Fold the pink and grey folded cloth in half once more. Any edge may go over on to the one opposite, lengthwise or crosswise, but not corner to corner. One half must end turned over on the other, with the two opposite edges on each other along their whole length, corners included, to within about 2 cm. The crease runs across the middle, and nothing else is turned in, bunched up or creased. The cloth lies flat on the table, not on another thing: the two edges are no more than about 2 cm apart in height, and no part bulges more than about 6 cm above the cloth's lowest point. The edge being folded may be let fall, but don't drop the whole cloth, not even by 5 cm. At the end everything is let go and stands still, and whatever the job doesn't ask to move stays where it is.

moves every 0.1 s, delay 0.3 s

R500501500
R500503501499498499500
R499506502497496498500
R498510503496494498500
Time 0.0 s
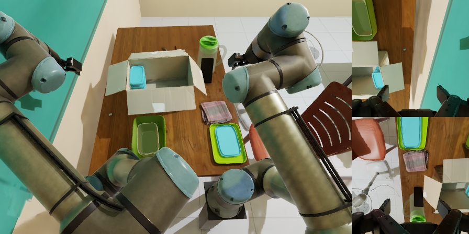C555 R563631399499587549400501496088 L399630390495588548400499491088

R498513504495492497500
R498516505494490497500
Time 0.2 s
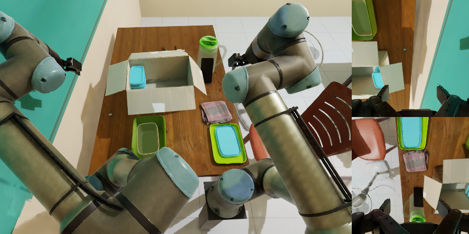C555 R563632399499588548400502495088 L399630390495588548400499491088

R498520506492488496500
R498522506491487496500
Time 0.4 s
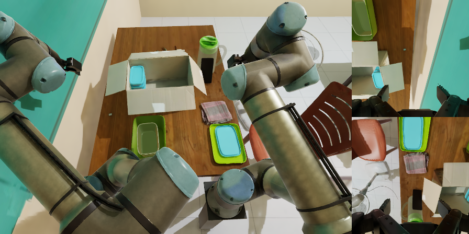C555 R563633400499589546400503492088 L399630390495588548400499491088

R498524507491485497500
R498527507490484497500
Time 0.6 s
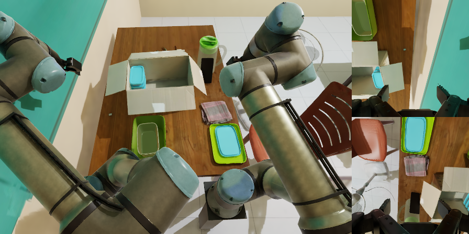C555 R563636401498590543401505486088 L399630390495588548400499491088

R499529507490482498500
R499531506490481499500
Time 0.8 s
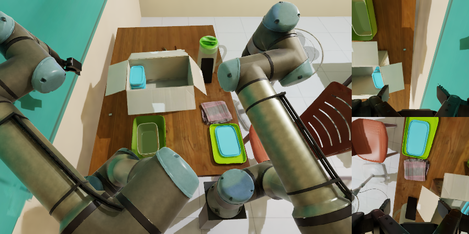C555 R562640402497592538403506477088 L399630390495588548400499491088

R500532506490480501500
R500533507490480502500
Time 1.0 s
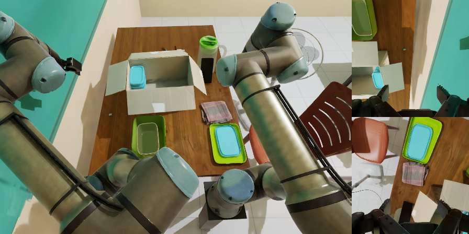C555 R562645403495595532406506467088 L399630390495588548400499491088

R502534506490479503500
R502535506490478505500
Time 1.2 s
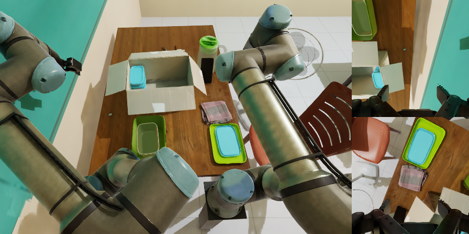C555 R562652404492597523412504453088 L399630390495588548400499491088

R503536505491478507500
R503536505492478509500
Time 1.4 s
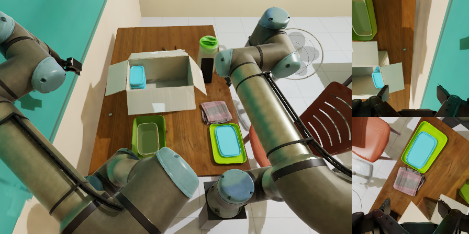C555 R562658405488598515419499442088 L399630390495588548400499491088

R504536504493478510500
R505536504494479512500
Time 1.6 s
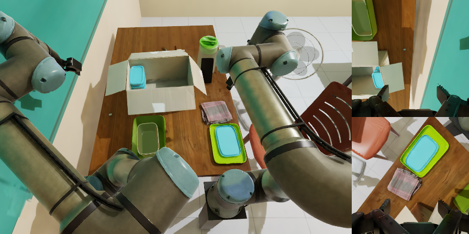C555 R562663406485598509426495433088 L399630390495588548400499491088

R506536504496480513500
R506535503498481515500
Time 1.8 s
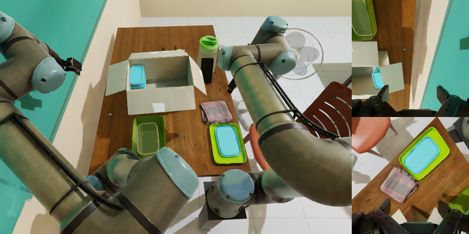C555 R563670407479598501436487424088 L399630390495588548400499491088

R506534503499482516500
R507533503500483516500
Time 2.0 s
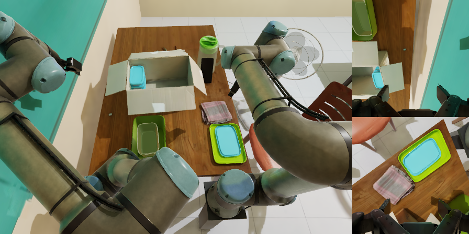C555 R564678408470595492452478415088 L399630390495588548400499491088

R508532503502484516500
R508531502504486517500
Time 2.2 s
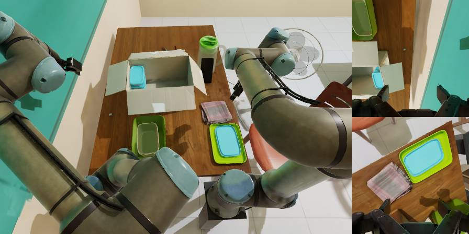C555 R565685408463592487465473411088 L399630390495588548400499491088

R508530502505488518500
R508528502505489517500
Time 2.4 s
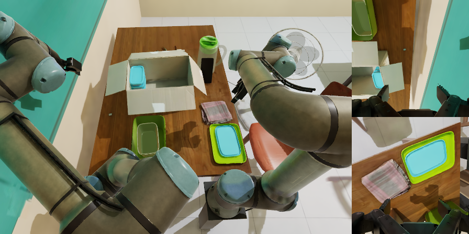C555 R566691409455587482477470407088 L399630390495588548400499491088

R509527502506490516500
R509525502507492515500
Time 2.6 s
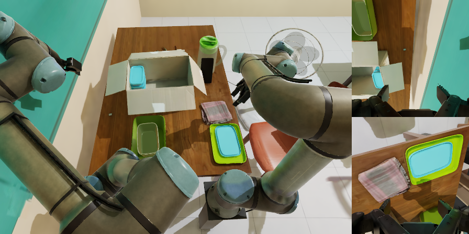C555 R567697409447583480489470405088 L399630390495588548400499491088

R509524502508494515500
R509522502509495514500
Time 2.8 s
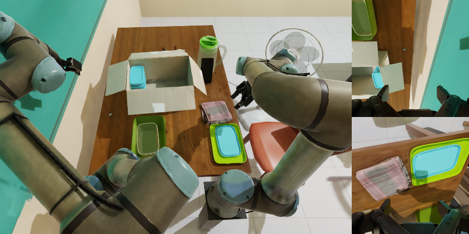C555 R569702409440577479499473404088 L399630390495588548400499491088

R509521502509495513500
R508519502508496511500
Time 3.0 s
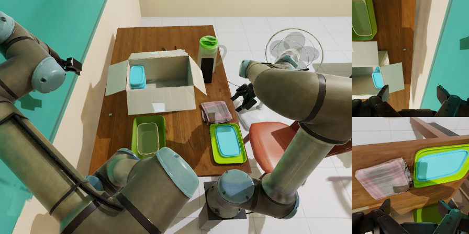C555 R570705409435573479505476403088 L399630390495588548400499491088

R507517502507497510500
R507514501507499509500
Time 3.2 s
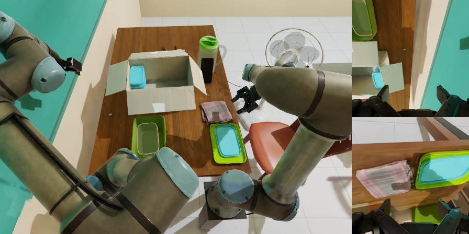C555 R572711410428567481511484402088 L399630390495588548400499491088

R506512501506499507500
R505509501505499505500
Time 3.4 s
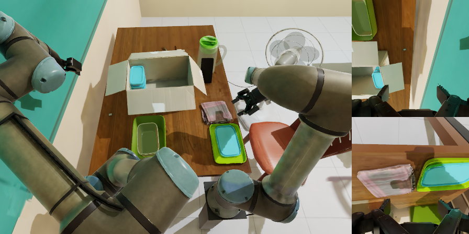C555 R574714410424563482515490402088 L399630390495588548400499491088

R503508500503499504500
R503504501503500503500
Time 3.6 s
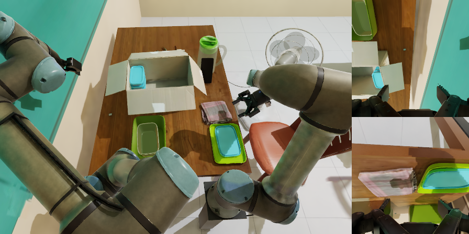C555 R575716410421559484516495401088 L399630390495588548400499491088

R501502500
hold
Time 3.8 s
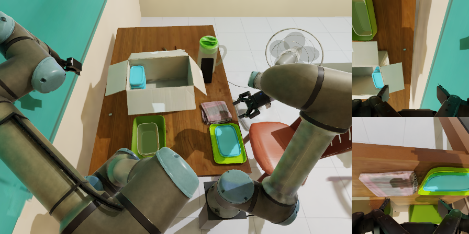C555 R576718410419557485517498401088 L399630390495588548400499491088

hold
hold
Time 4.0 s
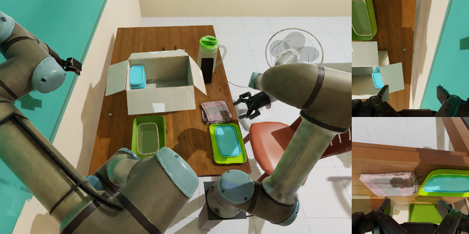C555 R576719410418556486517500401088 L399630390495588548400499491088

hold
R498506500500500500460
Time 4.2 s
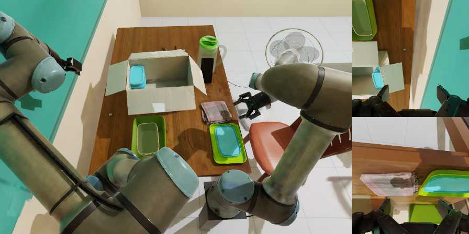C555 R576719410418556486517500401088 L399630390495588548400499491088

R496510499499500500460
R496510499499500500460
R496509499499500500462
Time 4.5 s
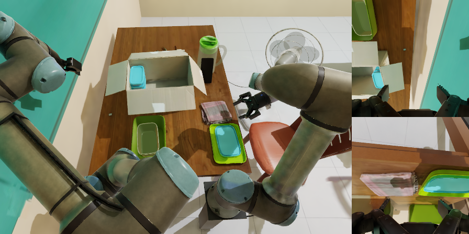C555 R576719410418556487517500401088 L399630390495588548400499491088

R496509499500500500479
R496510499500500500486
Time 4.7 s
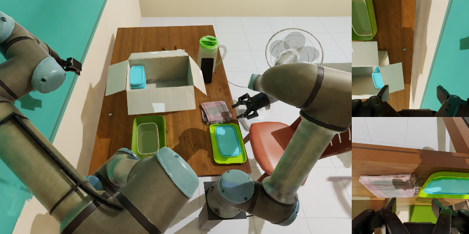C555 R575721410418556486517500401061 L399630390495588548400499491088

R496509499
R497509499
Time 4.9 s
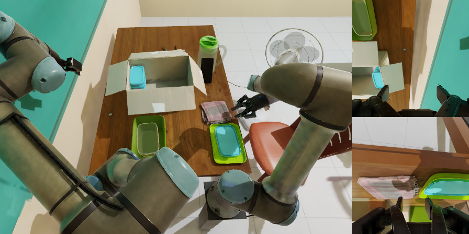C555 R575722410418556486517500401046 L399630390495588548400499491088

R497509499
R497508499
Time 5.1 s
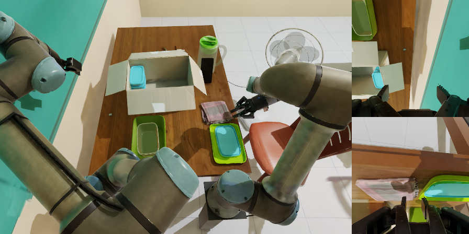C555 R574724410418556486517500401031 L399630390495588548400499491088

R498505499
R498505499
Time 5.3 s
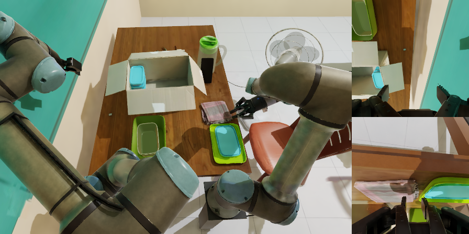C555 R574725410418556486517500401031 L399630390495588548400499491088

R499505500
R498506500
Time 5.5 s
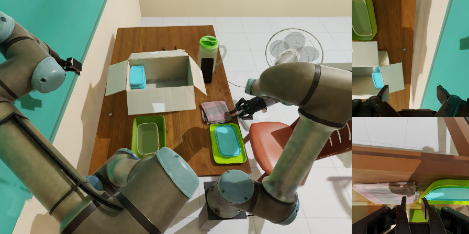C555 R573727410418556486517500401031 L399630390495588548400499491088

R498505500
R498505499
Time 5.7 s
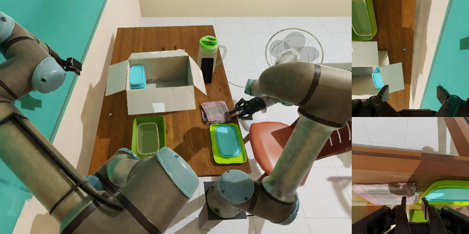C555 R573727410418556486517500401031 L399630390495588548400499491088

R498504499
R498504499
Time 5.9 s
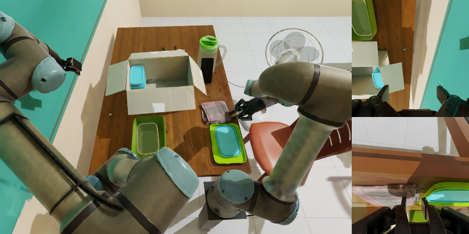C555 R573728410418556486517500401031 L399630390495588548400499491088

R499503500
R499503500
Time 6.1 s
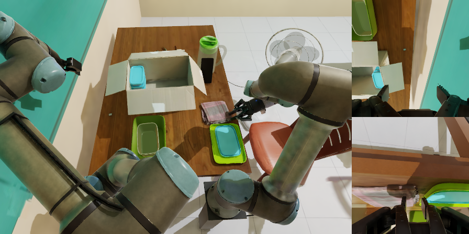C555 R573729410418556486517500401031 L399630390495588548400499491088

R499503500
R499503500
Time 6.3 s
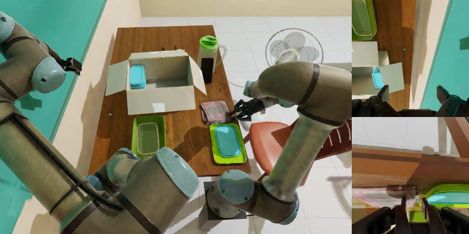C555 R572729410418556486517500401031 L399630390495588548400499491088

R499503499
R499503499
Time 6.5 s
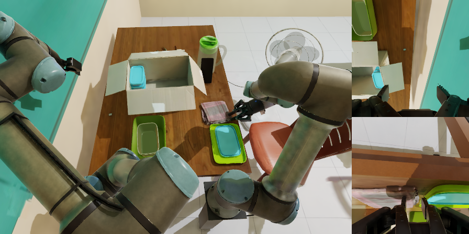C555 R572730410418556486517500401031 L399630390495588548400499491088

R498504500
R498504500
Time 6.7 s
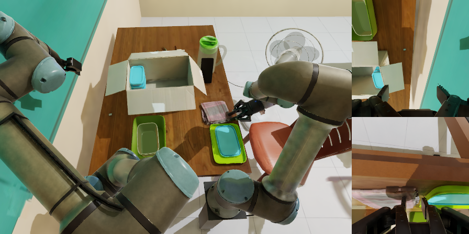C555 R572730410418556486517500401031 L399630390495588548400499491088

R498503500
R499503499
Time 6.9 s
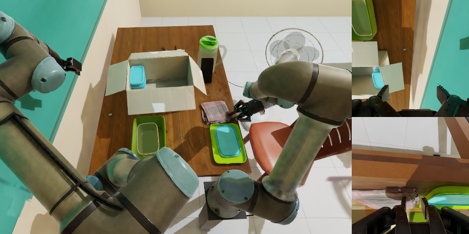C555 R572731409418556486517500401031 L399630390495588548400499491088

R500503500
R500503500
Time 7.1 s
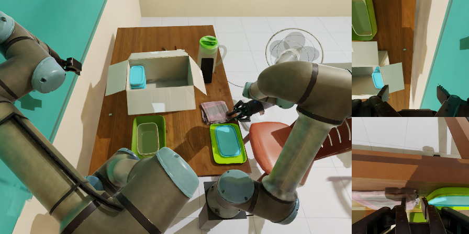C555 R572731410418556486517500401031 L399630390495588548400499491088

R500502500499499500469
R500501500500499500469
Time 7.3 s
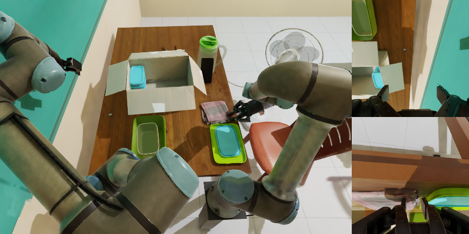C555 R572731410418556486517500401031 L399630390495588548400499491088

R500501500500499500471
R500501500500500499488
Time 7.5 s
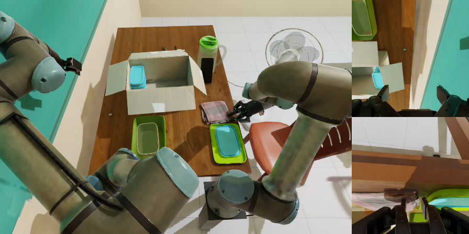C555 R571732409418556486517500401031 L399630390495588548400499491088

R500501500499500500491
R500500500499500500491
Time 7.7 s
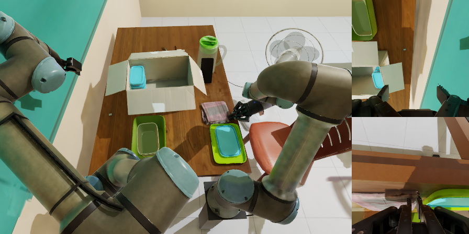C555 R571732409418556486517500401011 L399630390495588548400499491088

R500499500500500500491
hold
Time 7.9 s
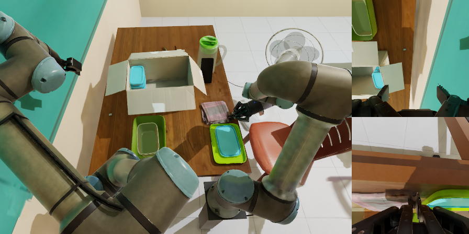C555 R571732409418556486517500401010 L399630390495588548400499491088

hold
hold
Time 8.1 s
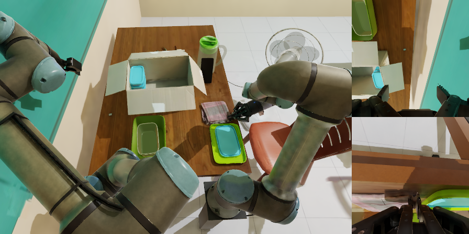C555 R571732409418556485517499402010 L399630390495588548400499491088

hold
hold
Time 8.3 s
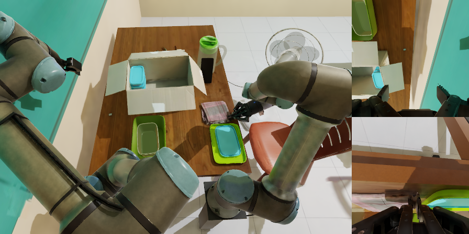C555 R571732409418556486517499401010 L399630390495588548400499491088

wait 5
R500499500501500495491
R500497500502500489491
R500495500503500483491
R500494501504500481491
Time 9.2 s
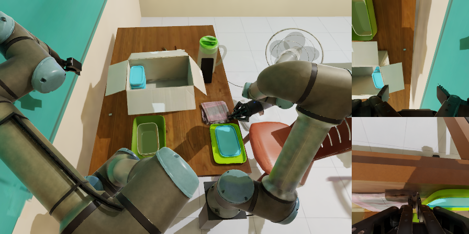C555 R572732410419557486517500401010 L399630390495588548400499491088

R501494502504499480491
R502494502505499480491
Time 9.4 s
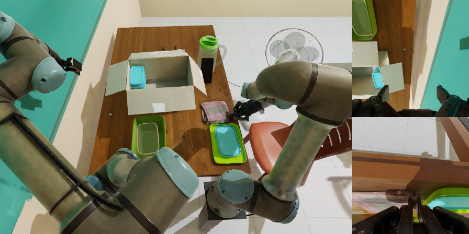C555 R572731410424563487517500401010 L399630390495588548400499491088

R503495502508498481491
R502495501511497483491
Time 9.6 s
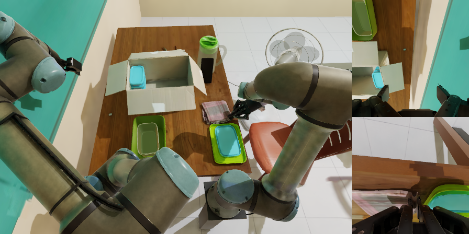C555 R572730410432573489517500401010 L399630390495588548400499491088

R502494501512495484491
R502492501512495484491
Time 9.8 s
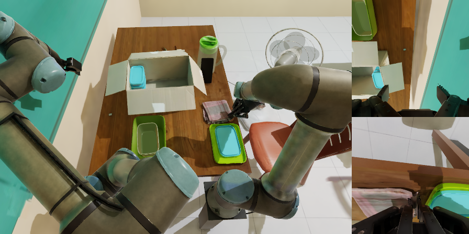C555 R572729411442581491518502402010 L399630390495588548400499491088

R503491502512494483491
R503492502512493483491
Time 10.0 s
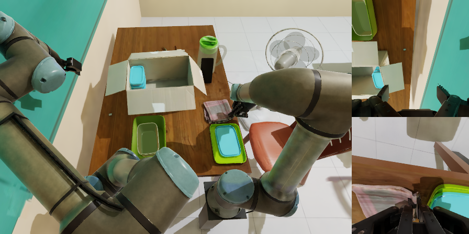C555 R573728411451587496521507402010 L399630390495588548400499491088

R503492502512492484491
R503492501511492484491
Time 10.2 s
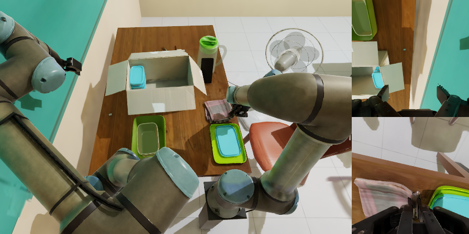C555 R573726411461592502525512404010 L399630390495588548400499491088

R502492501510492484491
R501492501510491483491
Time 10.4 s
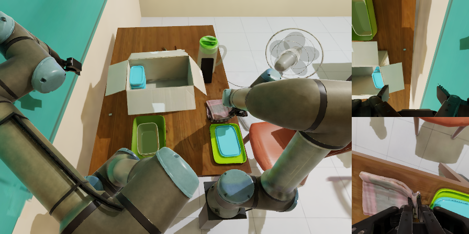C555 R574725412471595508531517406010 L399630390495588548400499491088

R500493501510491483491
R500493501509490483491
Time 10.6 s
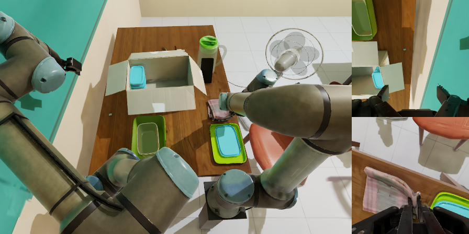C555 R574723412480597513538520410010 L399630390495588548400499491088

R499494501508490483491
R499493501508489483491
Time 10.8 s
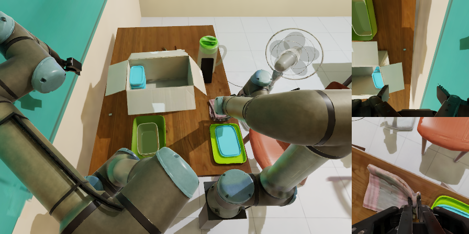C555 R574722413490598519545522413010 L399630390495588548400499491088

R496494500507489483491
R495494499507489483491
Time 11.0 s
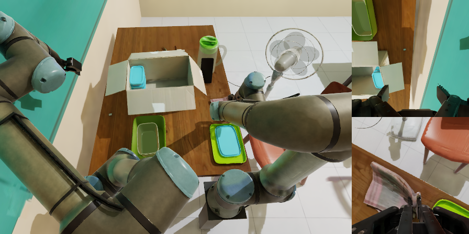C555 R574720413499597524552521417010 L399630390495588548400499491088

R493496498506489483491
R492497498506489482491
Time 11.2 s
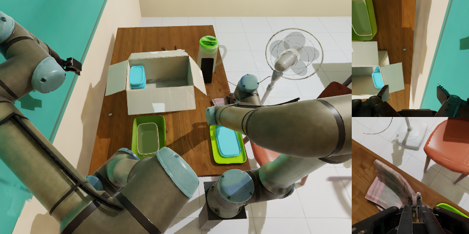C555 R574719413508595530560519422010 L399630390495588548400499491088

R490498498504489482491
R488499497504489482491
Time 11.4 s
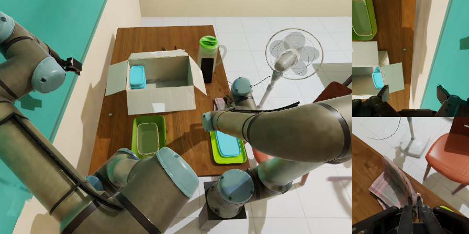C555 R573718413516592535567516427010 L399630390495588548400499491088

R488500497503489482491
R487502496503488482491
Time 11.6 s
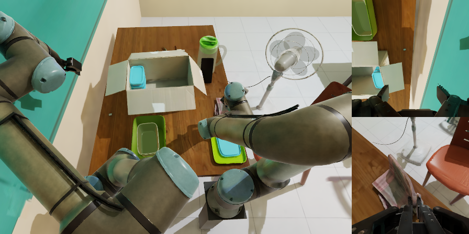C555 R571717413524589539573510433010 L399630390495588548400499491088

R487504497502488484491
R487507496501488486491
